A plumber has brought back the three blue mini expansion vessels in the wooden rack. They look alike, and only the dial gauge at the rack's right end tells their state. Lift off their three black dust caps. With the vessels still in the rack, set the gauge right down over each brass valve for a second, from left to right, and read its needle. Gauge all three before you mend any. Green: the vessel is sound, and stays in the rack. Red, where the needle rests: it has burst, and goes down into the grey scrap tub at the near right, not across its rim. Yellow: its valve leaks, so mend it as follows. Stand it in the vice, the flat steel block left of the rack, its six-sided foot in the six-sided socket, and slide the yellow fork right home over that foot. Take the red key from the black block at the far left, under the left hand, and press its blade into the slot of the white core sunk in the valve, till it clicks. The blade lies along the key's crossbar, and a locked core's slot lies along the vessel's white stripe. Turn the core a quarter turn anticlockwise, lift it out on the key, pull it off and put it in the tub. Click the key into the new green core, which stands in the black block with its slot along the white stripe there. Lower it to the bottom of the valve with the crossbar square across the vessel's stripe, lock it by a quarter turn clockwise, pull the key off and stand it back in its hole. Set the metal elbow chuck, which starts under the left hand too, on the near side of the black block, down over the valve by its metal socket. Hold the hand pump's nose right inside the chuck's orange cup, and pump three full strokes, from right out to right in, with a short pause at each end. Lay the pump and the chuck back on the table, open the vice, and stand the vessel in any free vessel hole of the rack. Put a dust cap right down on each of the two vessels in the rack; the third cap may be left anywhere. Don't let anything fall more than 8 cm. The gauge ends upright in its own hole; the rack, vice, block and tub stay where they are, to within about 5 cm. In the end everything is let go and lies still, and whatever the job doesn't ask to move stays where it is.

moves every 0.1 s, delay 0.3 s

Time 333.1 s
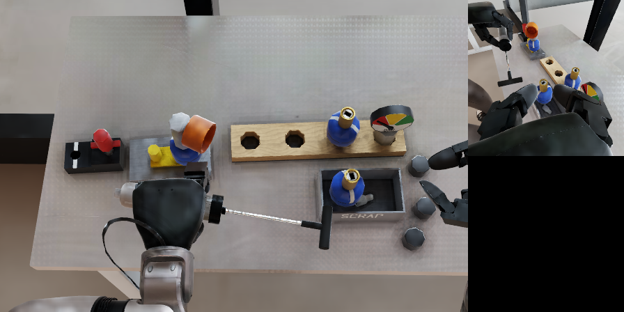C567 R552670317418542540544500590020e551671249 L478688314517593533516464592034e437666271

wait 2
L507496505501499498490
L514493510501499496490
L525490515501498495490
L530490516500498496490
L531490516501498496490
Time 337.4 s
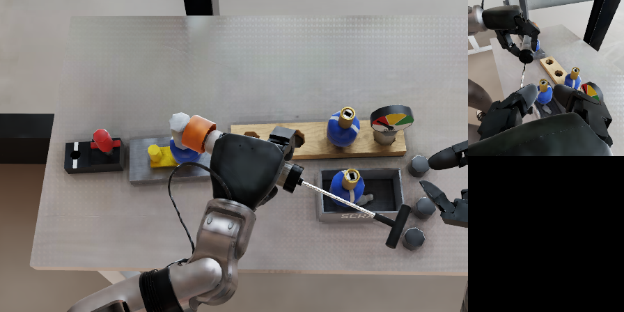C567 R552670317418542540544500590020e551671249 L504685326534589530540457581034e452671273

L492500503
L492500503
L495500502
L497501501
L498501501
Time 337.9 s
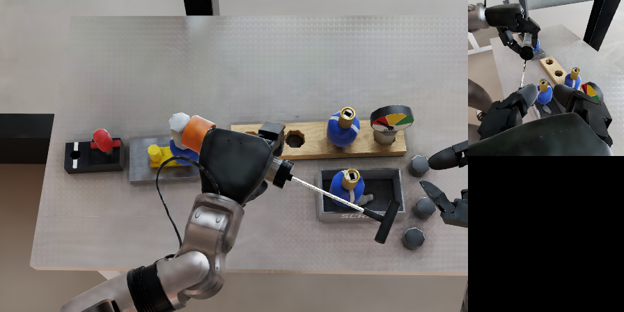C567 R552670317418542540544500590020e551671249 L501685327534589530541457581034e449670273

L498501501
L498501501
L498501501
L498501501
L498501500
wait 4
Re512493494
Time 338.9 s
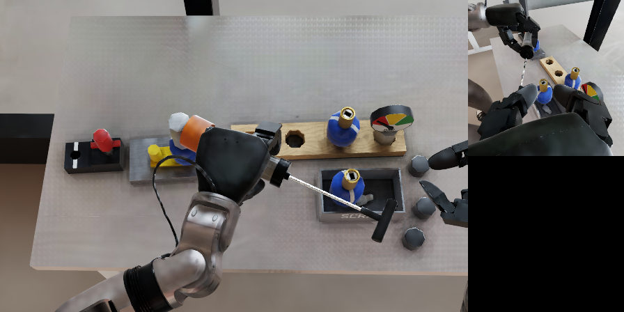C567 R552670317418542540544500590020e552670249 L500685327535589530540457581034e449670273

Re524485489
Re531478486
R496500501e529475488
Re530471489
hold
R502502499
R504501499
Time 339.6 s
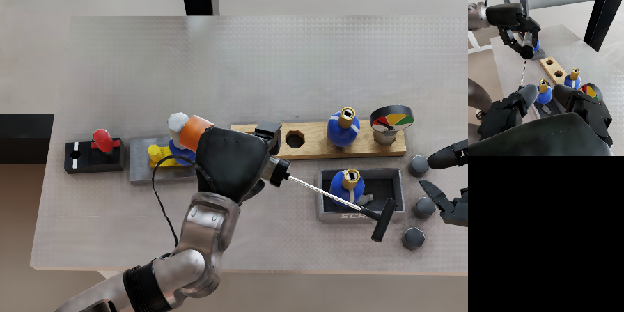C567 R551670317418542539543499590020e560665245 L500685327535589530540457581034e448670273

R504502499
R503501499
hold
hold
hold
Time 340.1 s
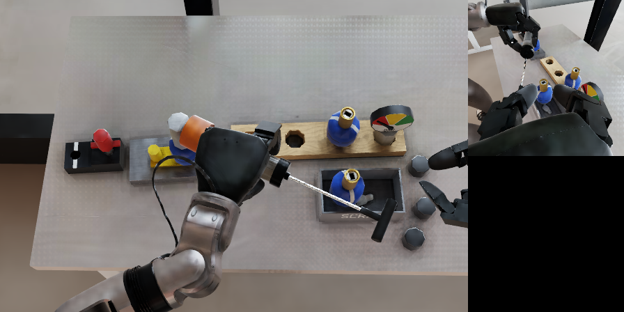C567 R552670317418542540544500590020e564660243 L500685327535589530540457581034e448670273

hold
hold
R500503493500500501517
R499506486500501502517
R498508478502501504534
